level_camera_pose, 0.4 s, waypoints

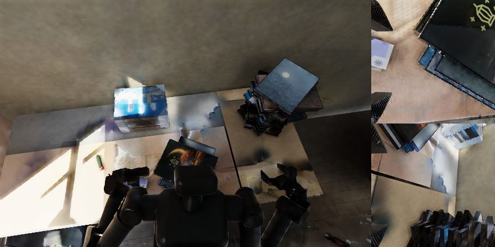R 490 1232 359, -29 59 75, 94 2 35, 103. L -234 1406 311, 38 93 4, 14 -1 -99, 94. Camera 1538, 1 89 46, 100 -1 0
R622808340471559575594502535103 L441852328538593504514499401094

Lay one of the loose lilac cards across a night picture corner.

L441874329538592494485500401094
